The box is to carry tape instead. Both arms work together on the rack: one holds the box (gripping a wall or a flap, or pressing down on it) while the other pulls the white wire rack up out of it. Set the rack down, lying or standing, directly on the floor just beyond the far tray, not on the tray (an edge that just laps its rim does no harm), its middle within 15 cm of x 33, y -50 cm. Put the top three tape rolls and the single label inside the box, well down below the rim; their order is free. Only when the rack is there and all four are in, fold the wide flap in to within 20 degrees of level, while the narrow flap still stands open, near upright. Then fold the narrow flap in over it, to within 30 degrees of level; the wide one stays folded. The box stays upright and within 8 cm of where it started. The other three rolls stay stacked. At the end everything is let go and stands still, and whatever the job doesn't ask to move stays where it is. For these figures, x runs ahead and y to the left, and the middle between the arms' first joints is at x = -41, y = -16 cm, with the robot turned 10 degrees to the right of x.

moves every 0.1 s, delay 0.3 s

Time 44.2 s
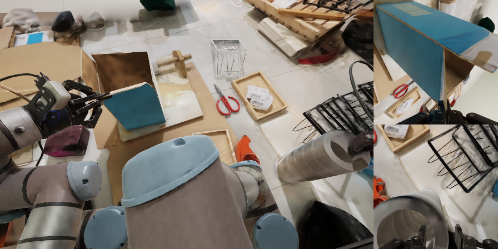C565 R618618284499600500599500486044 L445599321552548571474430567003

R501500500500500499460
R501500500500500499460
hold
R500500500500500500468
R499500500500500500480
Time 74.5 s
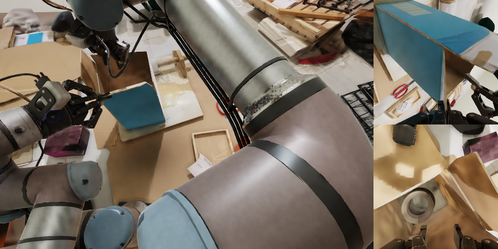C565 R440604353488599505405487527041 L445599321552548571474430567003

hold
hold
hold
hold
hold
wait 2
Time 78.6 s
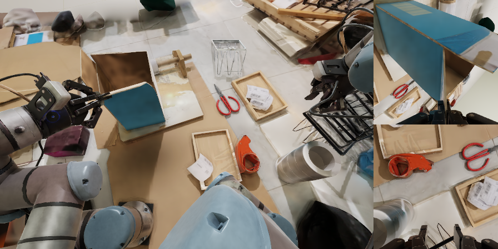C565 R599621320500600502503498600041 L445599321552548571474430567003

R514516458499515500500
R509510473499510500500
R505506485500506500500
R503503492500503500500
R502501496
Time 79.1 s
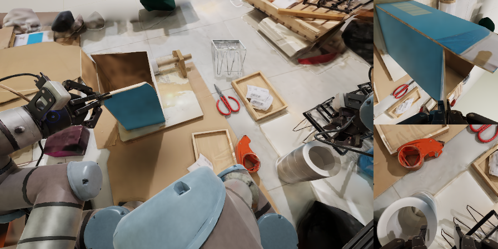C565 R609629299500600500529500596041 L445599321552548571474430567003

R501500498
hold
hold
hold
hold
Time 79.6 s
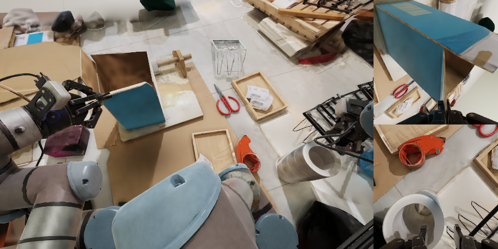C565 R610630297500600500531500595041 L445599321552548571474430567003

hold
R500506500
R500512500
R500518500
R500522500
R500523500
R500523500
R500521500
R500520500
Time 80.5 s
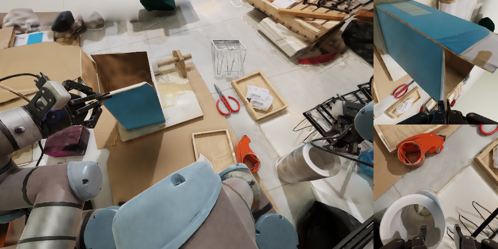C565 R610633297500600500531500595041 L445599321552548571474430567003

R500518500
R500517500
R500515500
R500514500
R500513500
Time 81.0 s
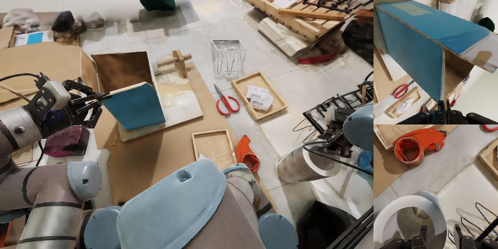C565 R610639297500600500531500595041 L445599321552548571474430567003

R500511500
R500508500
R500505500
R500503500500500500460
R500501500500500500460
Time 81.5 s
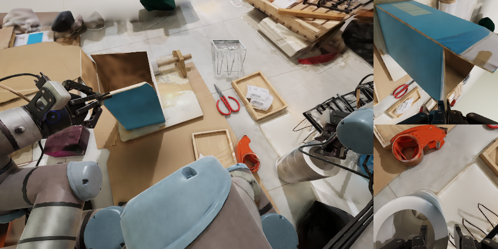C565 R610644297500600500531500595041 L445599321552548571474430567003

R500501500500500500460
hold
R500500500500500500470
R500500500500500500478
R500500500500500500478
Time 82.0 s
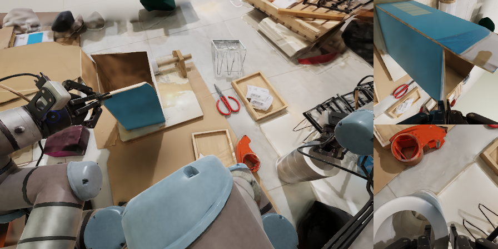C565 R610644297500600500531500595025 L445599321552548571474430567003

R500500500500500501478
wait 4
R499494500
R499488500
R500482500
R501480501
R501484500
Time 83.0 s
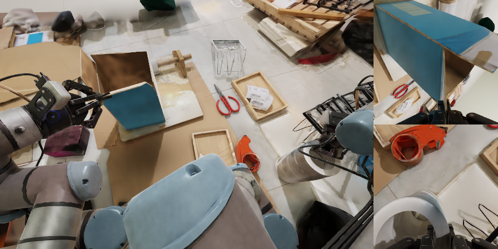C565 R610644297500600500531500595022 L445599321552548571474430567003

R501489500
R500493500
R500496500
R500497501
R500497501
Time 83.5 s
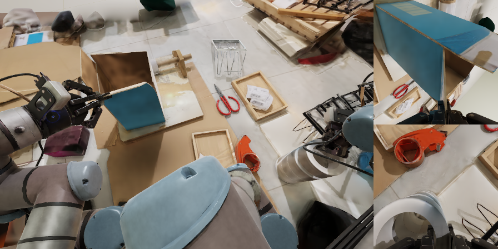C565 R610640297499600500531500595021 L445599321552548571474430567003

R501498501
hold
hold
hold
hold
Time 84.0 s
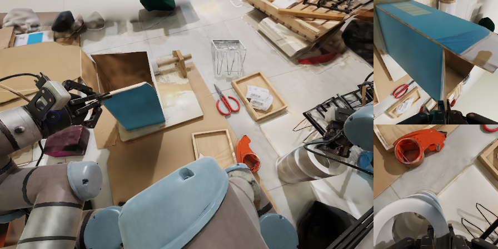C565 R610639297500600500532500595021 L445599321552548571474430567003

hold
R499500502500499500490
R497496509500497499490
R494489521500493499490
R490481536501488499490
R484473552501482499490
R475466567501477499490
R463460582502472500490
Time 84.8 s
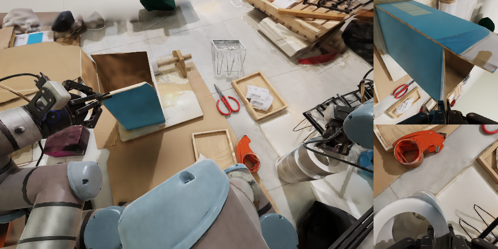C565 R609638299500600500529500596021 L445599321552548571474430567003

R448455594503468500490
R431452604503465500490
R441462582502472500490
R425461585502470500490
R407460587503468500490
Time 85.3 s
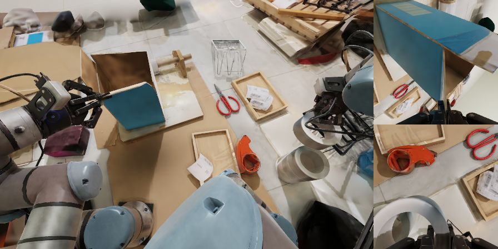C565 R601628320500600502505498600021 L445599321552548571474430567003

R422469569502474500490
R400466573503470500490
R378464573503467501490
R398472557502473501490
R374469556502469501490
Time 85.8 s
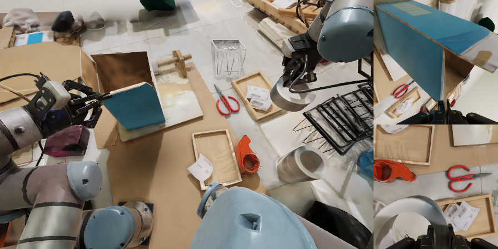C565 R578616346499600505473495596021 L445599321552548571474430567003

R405478538502477501490
R379476536502473501490
R355474530502469501490
R379479522502474501490
R358478514502471502490
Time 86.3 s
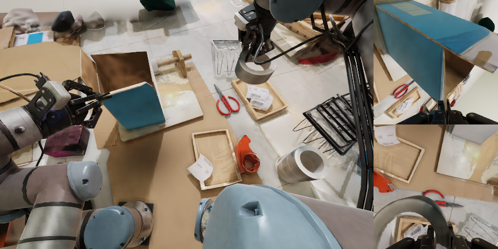C565 R542606364496600507444492582021 L445599321552548571474430567003

R395485507501479501490
R376484498501476502490
R361484488501473502490
R386487487501478501490
R376487478501477501490
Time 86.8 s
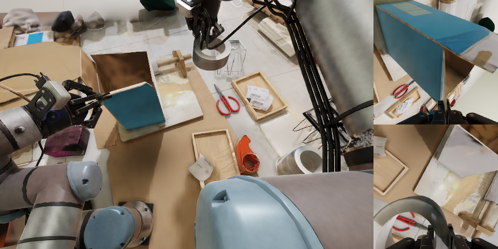C565 R507600369493599508425490565021 L445599321552548571474430567003

R375488469501477501490
R402491473501482501490
R402491468501482501490
R411493466501483501490
R420494466500485501490
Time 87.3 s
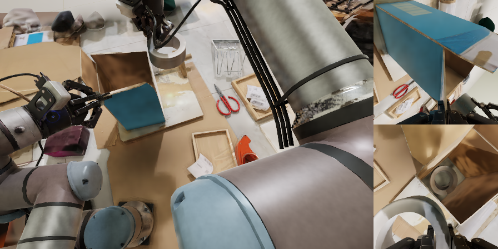C565 R470596364490599507411488545021 L445599321552548571474430567003

R436496472500488501490
R458497480500492501490
R475498488500495501490
R487499494
R494500497
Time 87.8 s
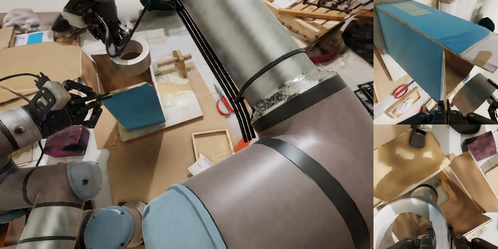C565 R444594355488599506405487529021 L445599321552548571474430567003

R498500499
hold
hold
hold
R499510502
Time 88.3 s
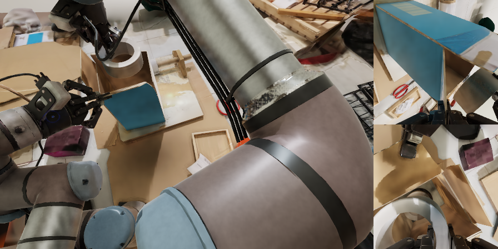C565 R439593352487599505404486526021 L445599321552548571474430567003

R497536506
R495570509
R496604509
R499625505
R500603501
R504598496
R505577493
R505555494
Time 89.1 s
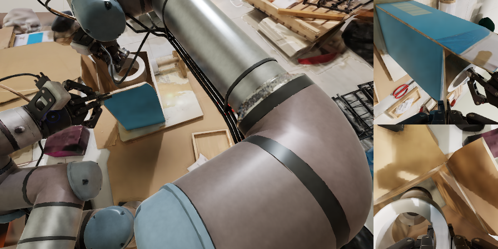C565 R438615355487599505404486526021 L445599321552548571474430567003

R504535495
R503519497
R502510499
R501505500
hold
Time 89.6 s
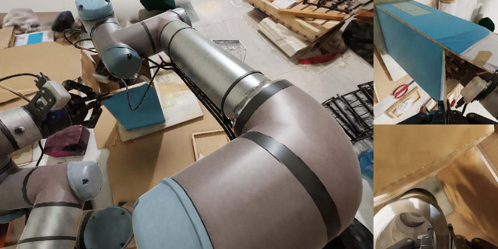C565 R439637353487599505404486526021 L445599321552548571474430567003

R501498501
R500497501
R500496501
R500496500
R499497501
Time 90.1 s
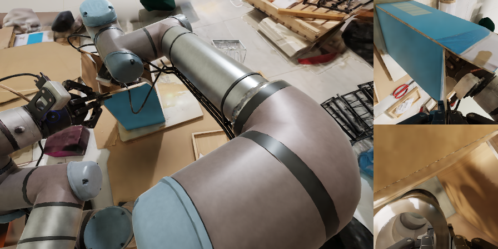C565 R439639353487599505404486526021 L445599321552548571474430567003

R500498500
R500499500
hold
hold
R500501500
R500502500
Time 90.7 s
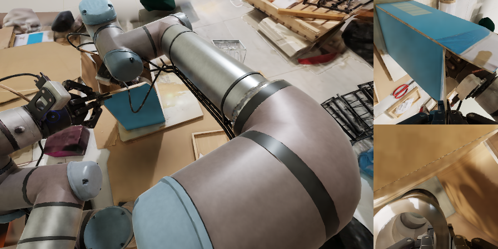C565 R439638353487599505405486526021 L445599321552548571474430567003

R500503500
R500504500
R500504499
R500505499
R500505499
R500504500500500500520
R500503500500500499520
R500503500500500499520
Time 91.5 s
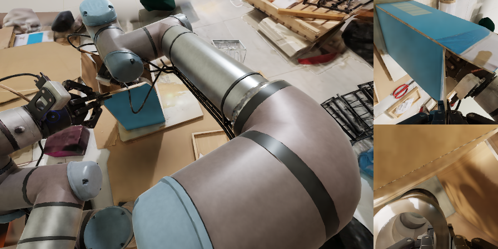C565 R439638353487599506405486526021 L445599321552548571474430567003

R500503499500500499520
R500503499499500500517
R499502499
R499502499
hold
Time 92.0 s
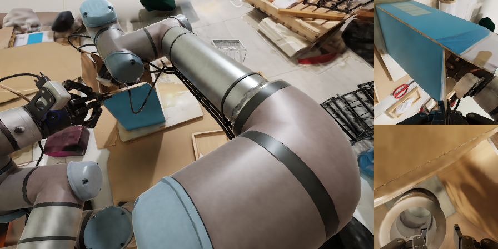C565 R439639354487599506405486526040 L445599321552548571474430567003

hold
hold
hold
R500489502
R499462504
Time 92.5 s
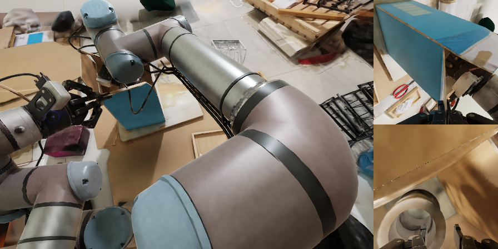C565 R439640353487599505405486526041 L445599321552548571474430567003

R498428505
R499398502
R502383497
R504396494
R504424493
R503452494
R502474496
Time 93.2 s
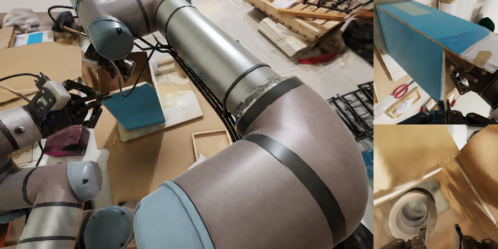C565 R438619354487599504405486526041 L445599321552548571474430567003

R501486498
R501494499
hold
R500503500
R500504501
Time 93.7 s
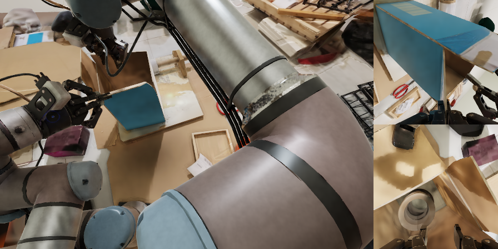C565 R439603353487599505405486526041 L445599321552548571474430567003

R500505501
R500505501
R500504500
R500503500
hold
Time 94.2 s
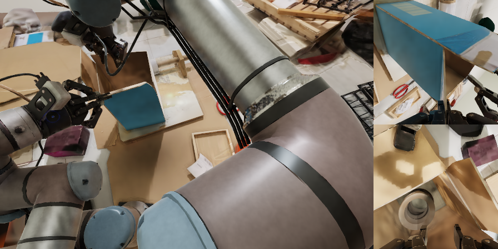C565 R439603353487599505405486526041 L445599321552548571474430567003

hold
hold
hold
R512499499500505500500
R541498496498517499500
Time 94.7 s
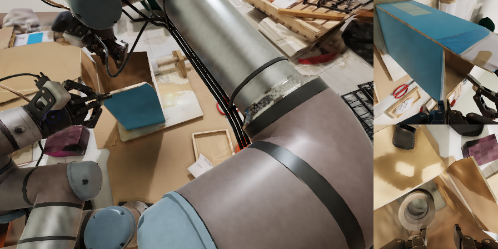C565 R439604353487599505405486526041 L445599321552548571474430567003

R577498488496533499500
R607500479495547499500
R618504471494553500500
R603507470495548500500
R573506476497534500500
R544504484498521500500
R523502491499511500500
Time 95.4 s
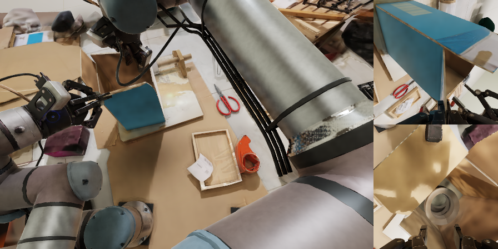C565 R462604349490599505419489557041 L445599321552548571474430567003

R511500496500506500500
R506500498
R503499499
hold
hold
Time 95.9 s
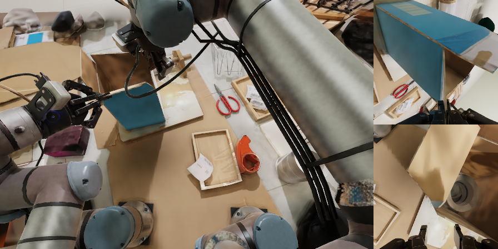C565 R476605344491599505434490575041 L445599321552548571474430567003

hold
R500501500
R503504497499503500500
R508508492499508500500
R514514486498514500500
R520520479498520500500
R526527472497526500500
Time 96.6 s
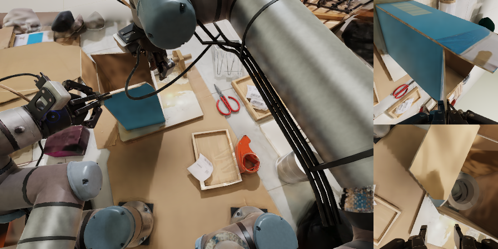C565 R477605344491599505436490576041 L445599321552548571474430567003

R531534466497532500500
R535540460496536499500
R538546454496541499500
R540551448496544499500
R541556443496547499500
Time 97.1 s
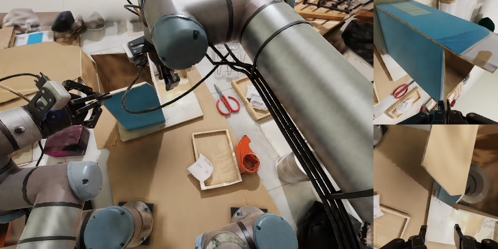C565 R483612337492600505455492589041 L445599321552548571474430567003

R542560439496549499500
R542564436496550499500
R541567434496551499500
R539569433496551499500
R536570433497550499500
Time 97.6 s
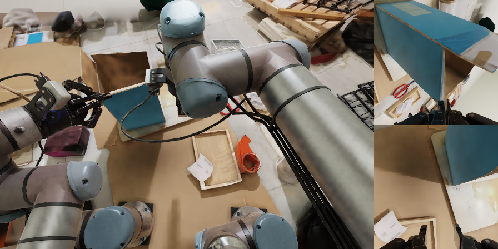C565 R496627322495600504500496600041 L445599321552548571474430567003

R533569434497548499500
R530567436497546499500
R527564439498543499500
R524560444498539499500
R520554450498535499500
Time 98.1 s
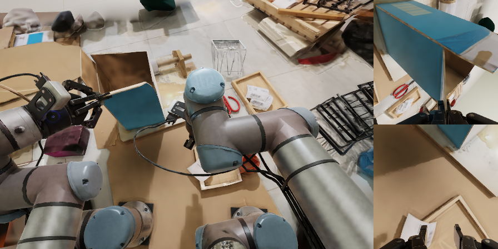C565 R508647302498600502550499587041 L445599321552548571474430567003

R516547457498529499500
R512538465499524499500
R509527475499517499500
R505517484499511499500
R503510491500506499500
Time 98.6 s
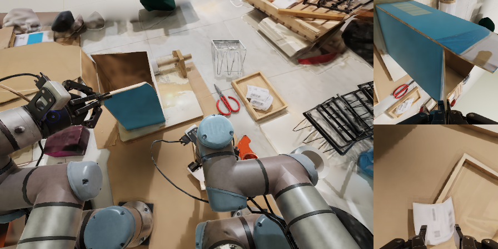C565 R515665286499600501580500560041 L445599321552548571474430567003

R501505495
R501503498
R500501499
hold
hold
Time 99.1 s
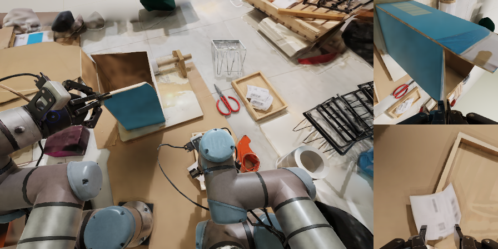C565 R517670281500600500587499550041 L445599321552548571474430567003

hold
R500506498499500501540
R500511496499500501540
R500517494499500501540
R500520493500500500540
R500521493500500500534
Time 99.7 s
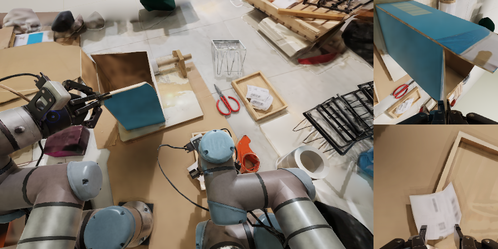C565 R517671281500600500587499550041 L445599321552548571474430567003

R499522494500500500519
R500522496500500500506
R500521497500500500506
R500520499
R500518499
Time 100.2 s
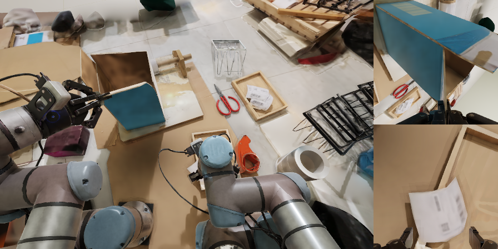C565 R517677279500600500587500550085 L445599321552548571474430567003

R500516500
R500515500
R500512500
R500508500
R500505500
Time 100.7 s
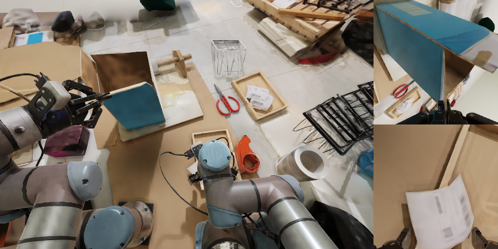C565 R517682279500600500587500550087 L445599321552548571474430567003

R500503500500500500460
R500502500500500500460
R500501500500500500460
hold
R500500499500500500460
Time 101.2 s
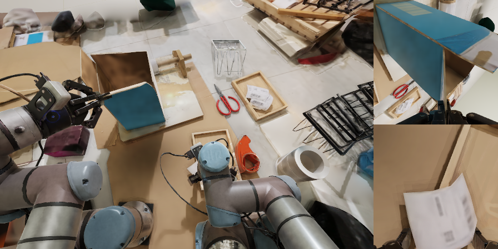C565 R517684279500600500587500550087 L445599321552548571474430567003

R500500499499500500460
R500500499499500500460
R500500499499500500460
hold
hold
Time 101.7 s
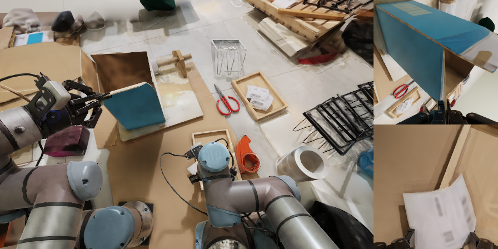C565 R517685279500600501587500550073 L445599321552548571474430567003

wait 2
R500494500
R500488500
R500482500
R500477501
R500480502
R500485502
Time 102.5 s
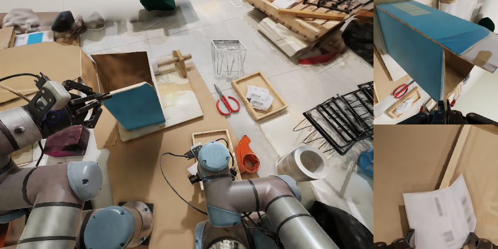C565 R517683278500600499587500550073 L445599321552548571474430567003

R500490502
R500494501
R500496501
R500497501
hold
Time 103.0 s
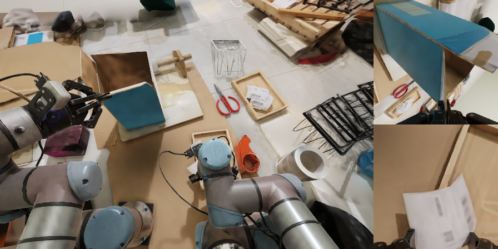C565 R517679278500600499586500550073 L445599321552548571474430567003

hold
hold
hold
hold
R499499502500499500490
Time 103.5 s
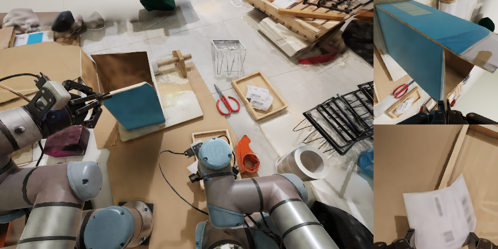C565 R517678278500600500587500550072 L445599321552548571474430567003

R498492509500496500490
R496482519500491500490
R493469531500485500490
R490456543500479500490
R487443554500473501490
R484432564501468501490
R482422571501464501490
R479415577501460501490
